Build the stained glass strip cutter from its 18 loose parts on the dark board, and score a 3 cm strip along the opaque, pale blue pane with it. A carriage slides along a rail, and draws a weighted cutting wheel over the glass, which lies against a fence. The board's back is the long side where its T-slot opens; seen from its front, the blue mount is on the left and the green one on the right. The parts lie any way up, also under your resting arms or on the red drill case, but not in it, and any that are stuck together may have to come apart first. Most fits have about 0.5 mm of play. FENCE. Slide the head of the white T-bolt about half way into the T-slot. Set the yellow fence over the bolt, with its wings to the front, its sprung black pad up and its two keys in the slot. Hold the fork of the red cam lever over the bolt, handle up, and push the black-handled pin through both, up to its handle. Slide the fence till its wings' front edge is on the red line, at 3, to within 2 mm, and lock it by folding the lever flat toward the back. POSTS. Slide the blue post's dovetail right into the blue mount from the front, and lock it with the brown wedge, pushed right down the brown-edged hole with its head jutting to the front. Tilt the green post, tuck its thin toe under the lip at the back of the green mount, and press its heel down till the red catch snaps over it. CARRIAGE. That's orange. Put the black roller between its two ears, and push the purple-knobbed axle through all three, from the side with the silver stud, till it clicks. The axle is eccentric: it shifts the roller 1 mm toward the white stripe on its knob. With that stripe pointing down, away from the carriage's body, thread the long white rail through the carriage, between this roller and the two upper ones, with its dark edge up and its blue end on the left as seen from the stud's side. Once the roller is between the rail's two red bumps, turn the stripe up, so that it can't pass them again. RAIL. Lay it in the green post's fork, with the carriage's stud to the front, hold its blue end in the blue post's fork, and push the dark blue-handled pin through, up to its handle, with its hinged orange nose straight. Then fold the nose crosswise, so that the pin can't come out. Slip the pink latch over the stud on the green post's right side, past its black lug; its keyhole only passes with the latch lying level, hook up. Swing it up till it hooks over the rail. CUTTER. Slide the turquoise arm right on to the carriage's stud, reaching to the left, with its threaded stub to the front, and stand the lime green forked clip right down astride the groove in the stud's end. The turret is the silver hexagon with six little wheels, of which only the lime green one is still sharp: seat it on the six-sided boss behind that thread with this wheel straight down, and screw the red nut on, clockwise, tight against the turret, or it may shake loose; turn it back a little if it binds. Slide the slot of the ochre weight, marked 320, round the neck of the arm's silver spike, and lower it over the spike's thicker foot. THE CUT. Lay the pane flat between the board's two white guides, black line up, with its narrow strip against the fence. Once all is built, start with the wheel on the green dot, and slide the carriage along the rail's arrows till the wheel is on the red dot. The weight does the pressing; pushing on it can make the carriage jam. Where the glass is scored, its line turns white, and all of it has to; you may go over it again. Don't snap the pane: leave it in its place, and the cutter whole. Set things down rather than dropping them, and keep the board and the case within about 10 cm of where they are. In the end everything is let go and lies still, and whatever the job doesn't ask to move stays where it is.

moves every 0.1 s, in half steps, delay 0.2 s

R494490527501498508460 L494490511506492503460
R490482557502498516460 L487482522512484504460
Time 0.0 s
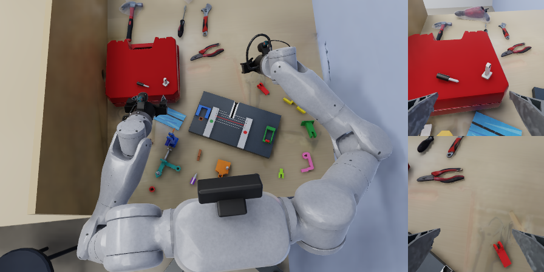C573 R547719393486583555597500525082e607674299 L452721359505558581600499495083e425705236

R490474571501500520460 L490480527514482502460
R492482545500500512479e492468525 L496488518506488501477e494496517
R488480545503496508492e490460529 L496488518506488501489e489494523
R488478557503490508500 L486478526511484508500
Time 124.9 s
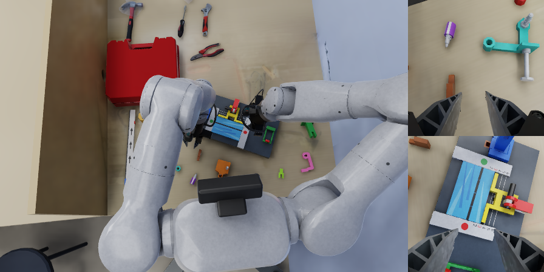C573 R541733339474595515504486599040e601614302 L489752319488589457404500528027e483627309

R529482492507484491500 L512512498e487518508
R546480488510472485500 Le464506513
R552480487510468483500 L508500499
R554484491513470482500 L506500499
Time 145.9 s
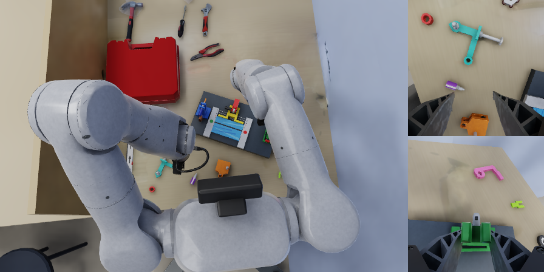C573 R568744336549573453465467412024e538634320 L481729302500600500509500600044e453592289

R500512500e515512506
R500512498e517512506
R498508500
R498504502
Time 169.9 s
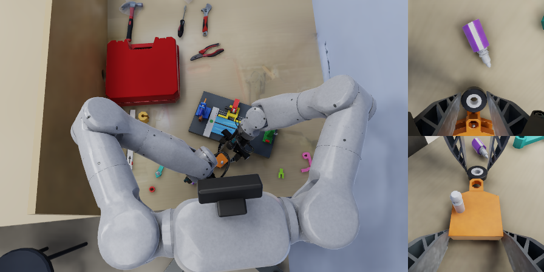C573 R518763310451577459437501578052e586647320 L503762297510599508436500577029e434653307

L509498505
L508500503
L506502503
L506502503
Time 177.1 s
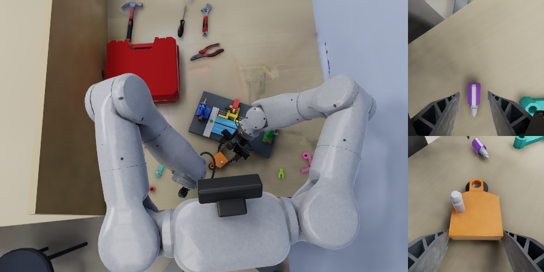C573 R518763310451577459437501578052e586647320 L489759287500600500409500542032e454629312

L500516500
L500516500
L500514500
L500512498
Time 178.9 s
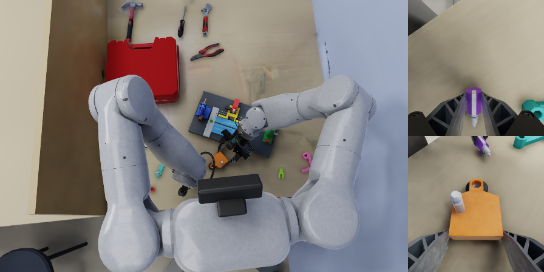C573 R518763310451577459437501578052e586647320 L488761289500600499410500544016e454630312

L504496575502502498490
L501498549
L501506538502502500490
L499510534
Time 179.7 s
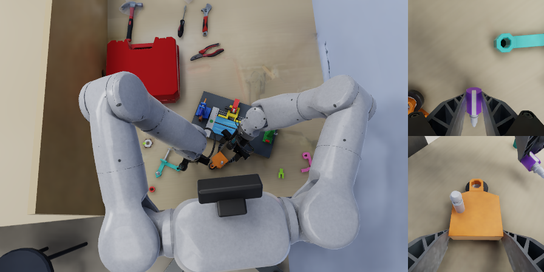C573 R518763310451577459437501578052e586647320 L489759310500600500412500547016e453625311

L500506514
L499504508
L500506502
L500510498
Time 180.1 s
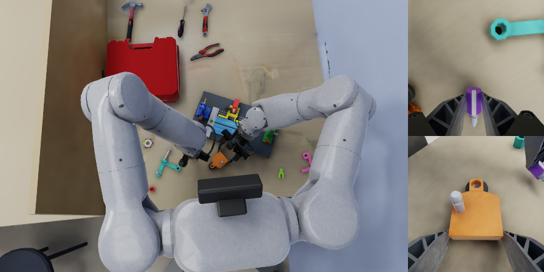C573 R518763310451577459437501578052e586647320 L489761313501600500412500547016e453626311

L500512498
L500512498
L500508498
hold
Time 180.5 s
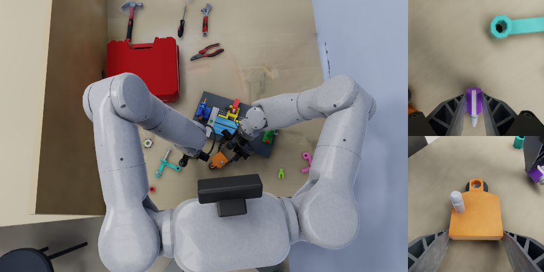C573 R518763310451577459437501578052e586647320 L489763313500600500412500548016e453628312

hold
hold
L502500500500500500516
L502500500500500500516
L500500500500500500513
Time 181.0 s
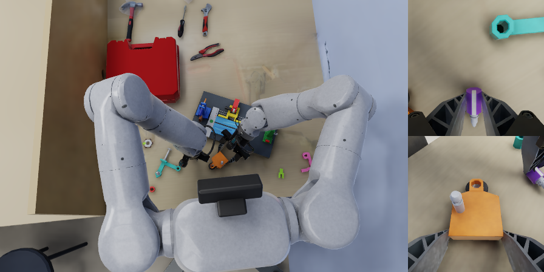C573 R518763310451577459437501578052e586647320 L489763313500600500412500548017e454628312

hold
hold
hold
hold
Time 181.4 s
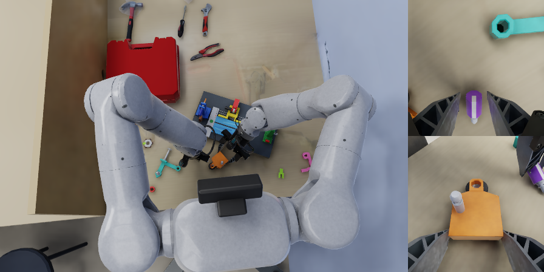C573 R518763310451577459437501578052e586647320 L489763313500600500412500548030e453628312

L500498500513500494500
L500496502524500487500
L493496491526502486500
L495496493526500486500
L493498489524500485500
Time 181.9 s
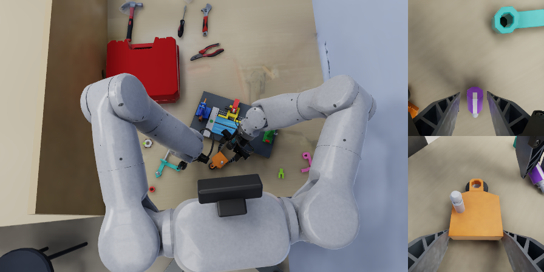C573 R518763310451577459437501578052e586647320 L490763314507599513412500548030e452629311

L493500491526500486500
L491500489526500488500
L494500487524500487500
L495502489513500494500
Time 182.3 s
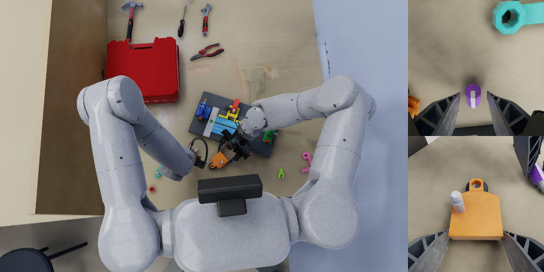C573 R518763310451577459437501578052e586647320 L490761315519592534412500548030e449632312

L493506489
hold
hold
hold
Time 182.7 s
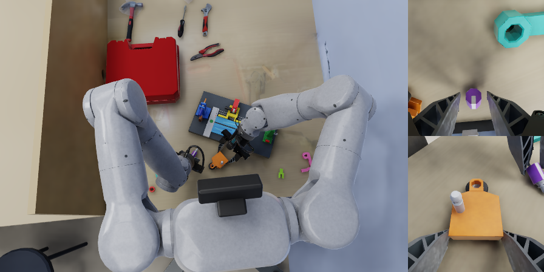C573 R518763310451577459437501578052e586647320 L489761313522588542412500548030e450636312

hold
L500506500
L502510500498498500500
L502508502
L504504503500500500469
L502500502500500500469
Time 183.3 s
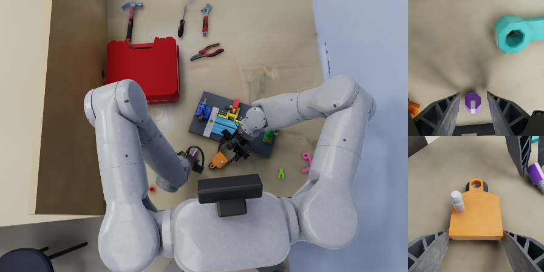C573 R518763310451577459437501578052e586647320 L489763313522589541412500548030e450637313

L502500502500500500482
L502500502500500498484
L502500502500500498484
L500500500500500500484
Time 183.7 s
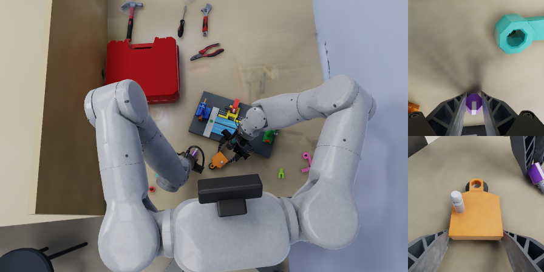C573 R518763310451577459437501578052e586647320 L489763313522589541412500548016e450637313

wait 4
L502464500
L500430500
L503446507
L501480504
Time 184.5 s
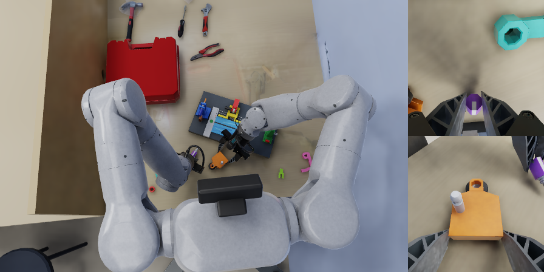C573 R518763310451577459437501578052e586647320 L489759313522589540412500548016e450634312

L502496500
hold
hold
L500500502e500500500
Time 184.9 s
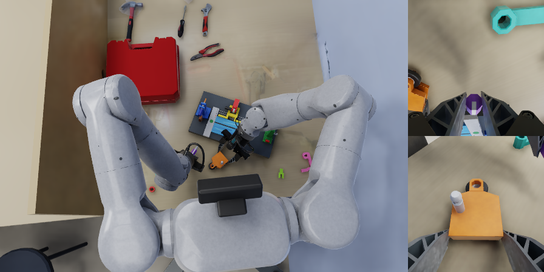C573 R518763310451577459437501578052e586647320 L489754313522589541412500548016e448628311

L498500498498498500490e500500500
L497502495496496501490e500498500
L495504491494494501490e502498500
L498504486492492501490e502496500
L497506481488492502490e504494499
L499506478486492502490e504492499
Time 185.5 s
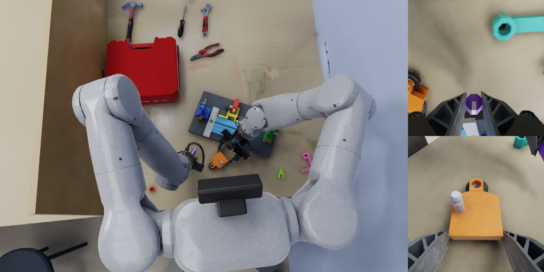C573 R518763310451577459437501578052e586647320 L488755312520590538410501544016e448628311

L497504477486488502490e504492499
L500504472484486502490e504492499
L503502466480486501490e504490499
L505500462478484499490e506488499
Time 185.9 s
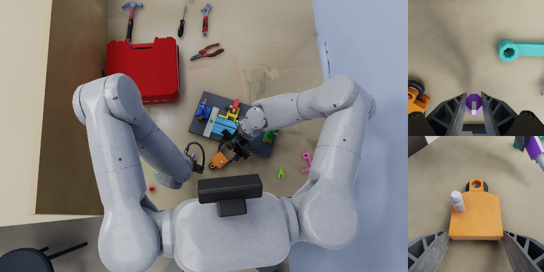C573 R518763310451577459437501578052e586647320 L487756307515594530407503536016e449627310

L508498461478480499490e506488499
L512498457476480499490e506490499
L519494454475478494490e507488497
L523490455475476494490e507488497
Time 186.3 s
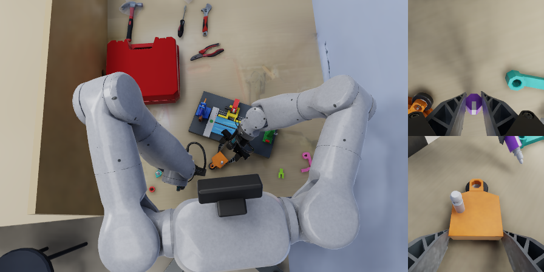C573 R518763310451577459437501578052e586647320 L488757298512598515403508521016e450625310

L527486451475474494490e508488497
L537482451473472492490e508488497
L541478449473472490490e508486497
L549474456473470488490e508486497
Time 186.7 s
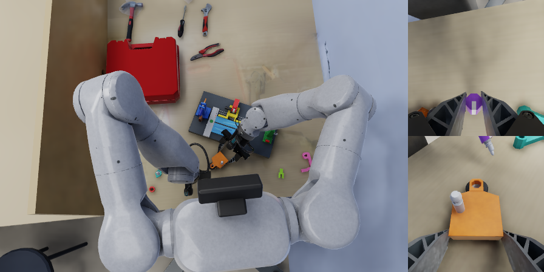C573 R518763310451577459437501578052e586647320 L492755288514599498401514499016e451622310

L553472457473468488490e508486497
L560468464474464486490e508486497
L563464467474464486490e509486495
L566460477476462486490e507486495
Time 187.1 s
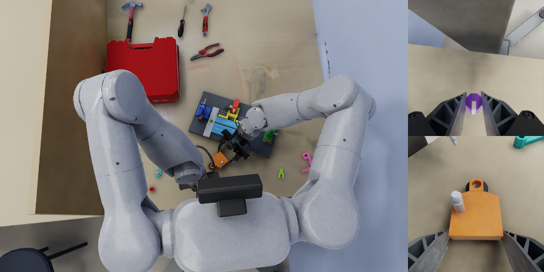C573 R518763310451577459437501578052e586647320 L503749278525595483406520471016e453620309

L571458484478460485490e507486495
L572456492478460485490e509486495
L571456498480460485490e509486495
L569456510482458483490e509486495
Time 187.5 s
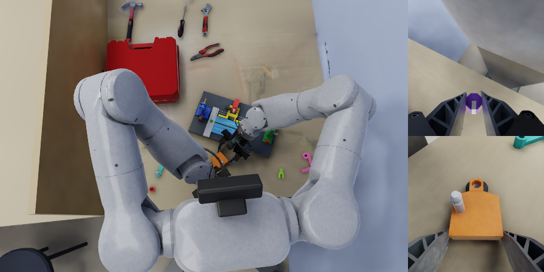C573 R518763310451577459437501578052e586647320 L517741274541588475422520441016e454617308

L567456513482458485490e509486495
L561458523484456488490e509488495
L559460528486456486490e509488495
L552462534486458486490e509488495
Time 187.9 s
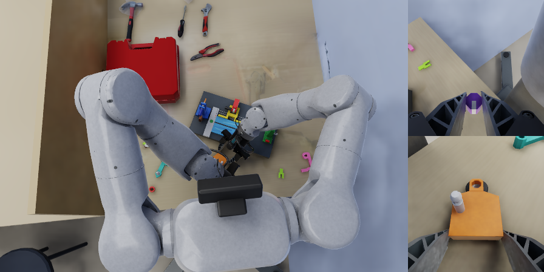C573 R518763310451577459437501578052e586647320 L531732276558579480448517417016e456614307

L545466539487458490490e507488495
L538468544489458490490e507488495
L532470545491460491490e507488495
L524476546491460493490e507490495
